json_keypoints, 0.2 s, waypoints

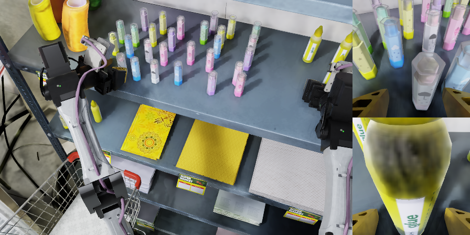R 454 -226 409, 91 -6 -40, -6 -100 0, 65. L 380 340 428, 83 -44 -36, -46 -89 2, 52. Camera -223 32 1124, 56 13 -82, 23 -97 0
{"right": {"points": [344.1, -218.8, 456.7, 456.4, -183.2, 408.4, 451.3, -268.0, 408.7]}, "left": {"points": [280.7, 392.1, 471.2, 363.2, 307.7, 429.0, 396.4, 372.0, 427.3]}}

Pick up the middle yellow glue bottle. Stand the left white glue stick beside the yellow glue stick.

{"right": {"points": [346.1, -219.1, 461.7, 460.1, -181.9, 418.2, 455.6, -268.1, 418.5]}, "left": {"points": [286.2, 387.3, 472.4, 370.4, 304.1, 430.9, 402.6, 369.3, 429.2]}}
